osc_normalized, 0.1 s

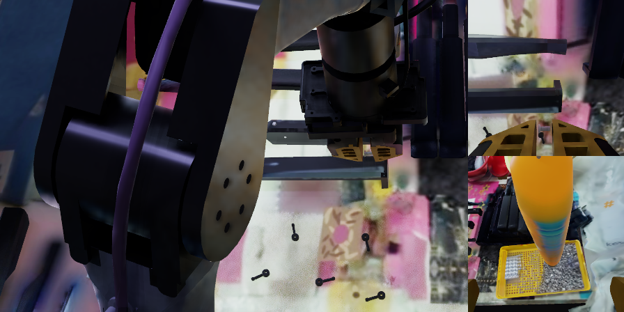R 191 -218 311, 83 0 -56, 0 -100 -1, 93. L 344 55 58, 2 0 -100, 2 -100 0, 7. Camera -109 2 714, 55 22 -81, 12 -98 -18

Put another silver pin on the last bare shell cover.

[0.000, 0.000, 0.000, 0.000, 0.000, 0.000, -1.00, 0.002, 0.000, 0.005, 0.000, 0.000, 0.000, 0.95]
